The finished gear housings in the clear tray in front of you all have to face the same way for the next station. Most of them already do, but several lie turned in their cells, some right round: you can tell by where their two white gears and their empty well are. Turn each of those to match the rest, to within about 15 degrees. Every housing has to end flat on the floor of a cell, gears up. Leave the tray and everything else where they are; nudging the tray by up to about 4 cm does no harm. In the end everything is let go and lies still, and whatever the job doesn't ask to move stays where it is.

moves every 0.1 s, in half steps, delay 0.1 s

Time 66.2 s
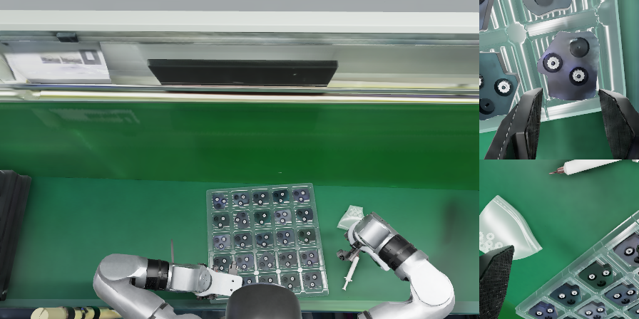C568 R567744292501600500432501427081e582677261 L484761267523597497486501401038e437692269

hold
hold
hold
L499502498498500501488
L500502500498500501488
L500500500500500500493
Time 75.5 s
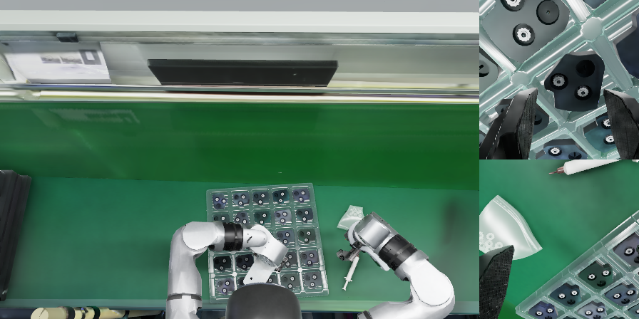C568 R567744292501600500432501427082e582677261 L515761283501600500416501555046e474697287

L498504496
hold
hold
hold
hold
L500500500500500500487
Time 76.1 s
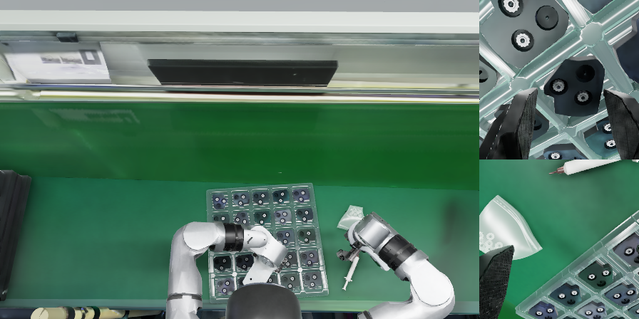C568 R567744292501600500432501427082e582677261 L514761283501600500417501555046e474698287

L500500500500500500487
L500500500500500500493
L500498500500500500494
L500482500500500500494
L500466500500500500494
L502466499498518501504
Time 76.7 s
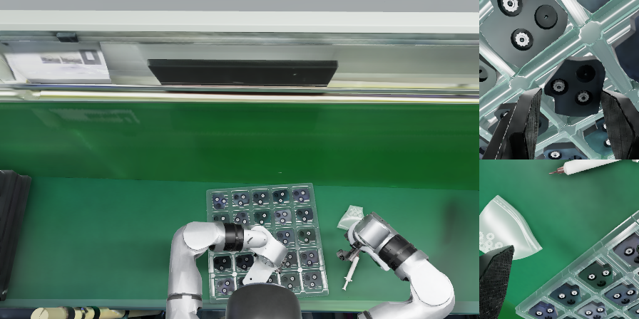C568 R567744292501600500432501427082e582677261 L514760283500600500417500556040e475697287

L504474500497536499500
L503486501497564499500
L500490504499582498500
L498494505502592499500
L495496507503594501500
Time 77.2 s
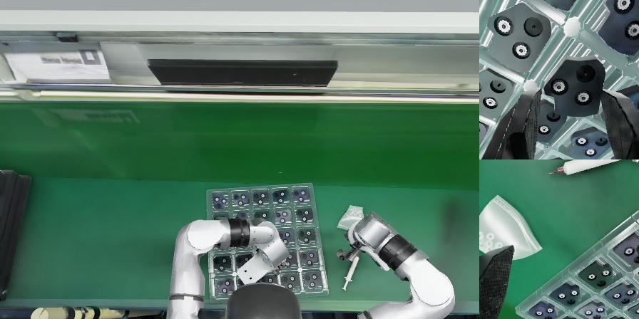C568 R567744292501600500432501427082e582677261 L515757282500600498450502587040e478694287

L494498510503580501500
L495500512503566501500
L496506513503536501500
L499510512504516500500
L501508506e503490501
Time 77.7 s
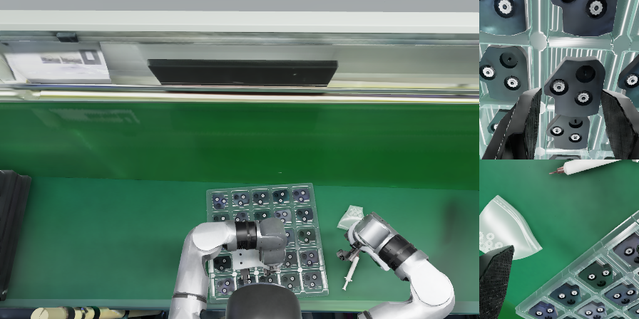C568 R567744292501600500432501427082e582677261 L514758283499600498490502600040e481697286

L502502504e503484501
hold
L496502502
hold
L497500504
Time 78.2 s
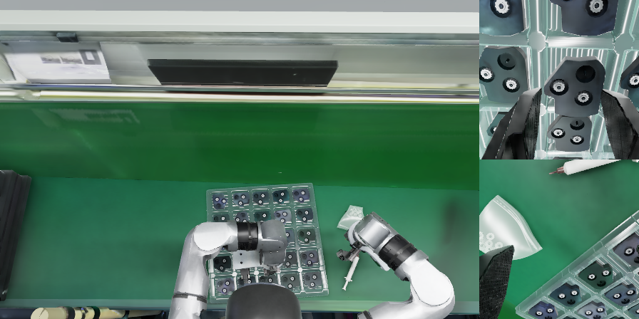C568 R567744292501600500432501427082e582677261 L514759283500600498491502600040e481696286

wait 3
L499498503
L497500504
L498506501
L500510500e504486500
L501512497e504484500
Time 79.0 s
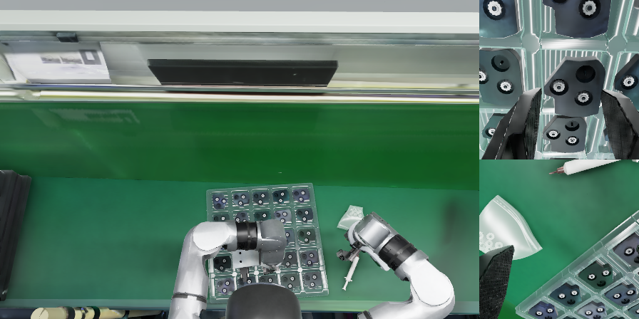C568 R567744292501600500432501427082e582677261 L514759284500600499491501600040e481695286

L499512498
L499512494498500501514
L501506497500500500506
L500504496
L500504496
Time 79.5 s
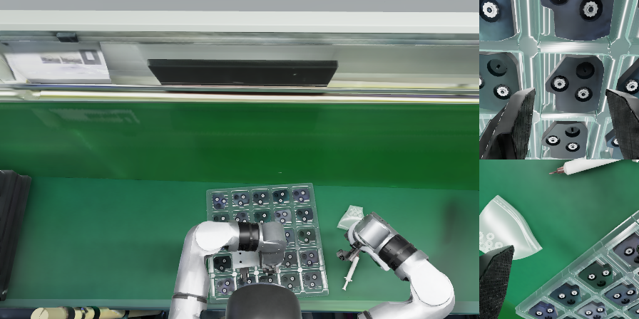C568 R567744292501600500432501427082e582677261 L514760284500600500491500600046e482694286

L500502496
L500502496e503494501
L500502496
hold
hold
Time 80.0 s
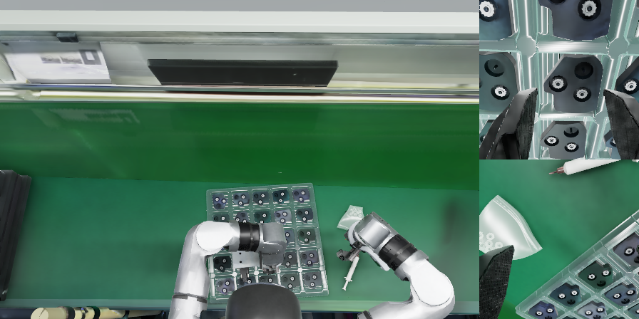C568 R567744292501600500432501427082e582677261 L514761284500600500491500600046e482693286

hold
L500488496
L499476494
L495470503498490501500
L492468515500476500500
L486474534501440497500
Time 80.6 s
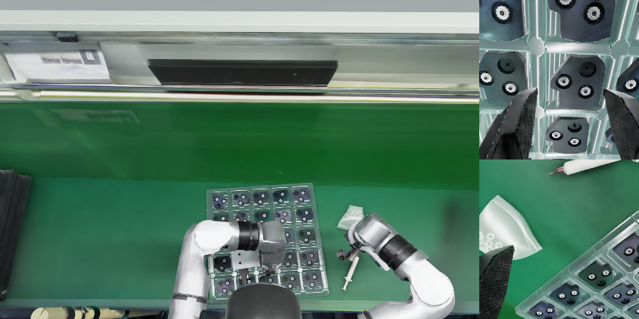C568 R567744292501600500432501427082e582677261 L513757284499600498486502599046e480691287

L477482550501410497500
L469492559500390500492
L469494561500386500492
L470496563502384499500
L466498565503384501500
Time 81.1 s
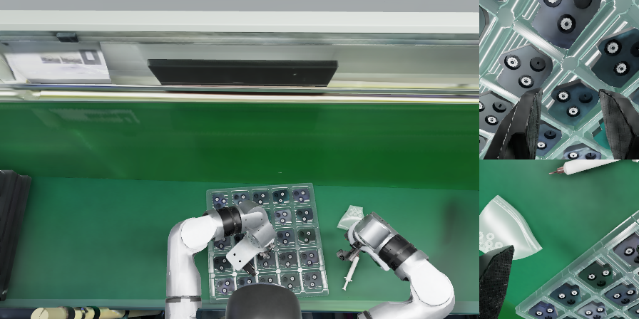C568 R567744292501600500432501427082e582677261 L506755295500600499423501563038e473688287

L467502562500384500500
L468502564500384500500
L471502558503400501500
L476500549503418501500
L485508532503452501500
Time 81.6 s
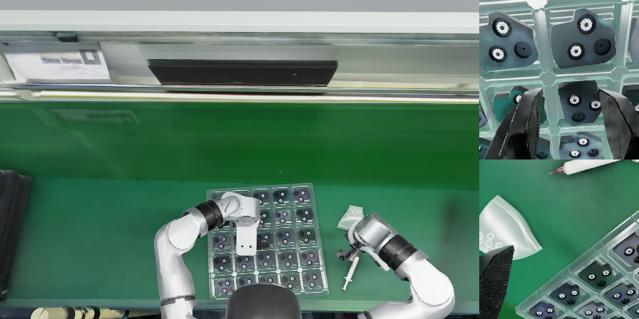C568 R567744292501600500432501427082e582677261 L500757306500600498400500491038e467690287

L494514519502478499500
L499510512503494501500
L500502509
L498496510e496506500
L498496510
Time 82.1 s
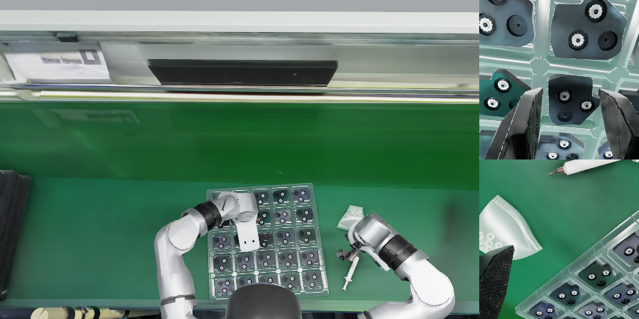C568 R567744292501600500432501427082e582677261 L499760306500600497402499482038e466692286

L501492511
L501488515506500499500
L502492508
L501494506
L501498502
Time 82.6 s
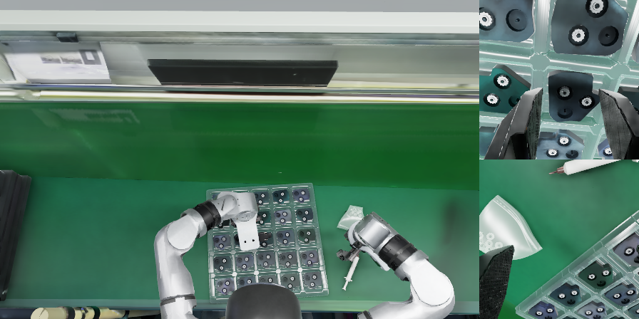C568 R567744292501600500432501427082e582677261 L499759308500600499402500482038e466693286

L501498502
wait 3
L498504501
L497508499
L497512499
L499514498
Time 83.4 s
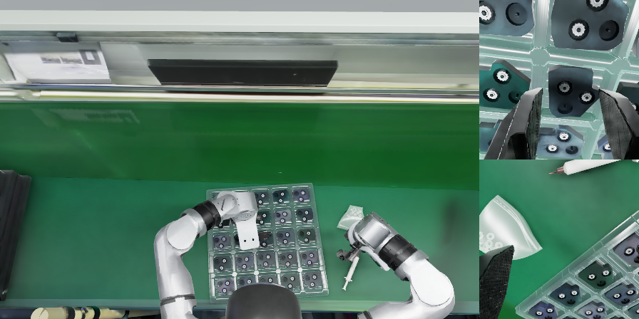C568 R567744292501600500432501427082e582677261 L499759308500600500402500481038e466693286

L499514498
L500514496
L499512494
L499510494
L499508494
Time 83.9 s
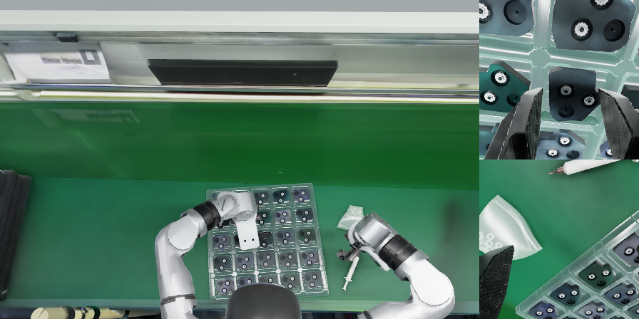C568 R567744292501600500432501427082e582677261 L499761309500600500402500481038e466694286

L499508494
L499508494
L499508494
L500504496
hold
hold
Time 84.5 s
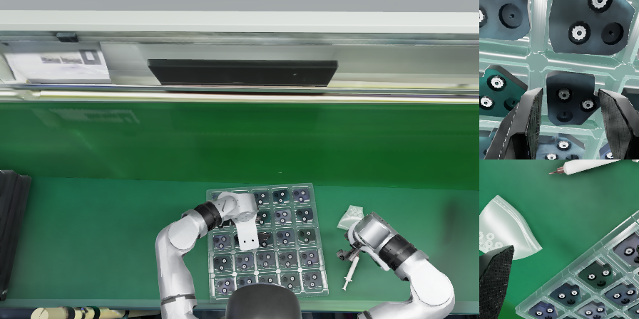C568 R567744292501600500432501427082e582677261 L499761308499600500402499482038e466694286

hold
L500502500499500498488
L500502500499500498488
L497500499500500500493
L497498499500498500494
L499482498500498500494
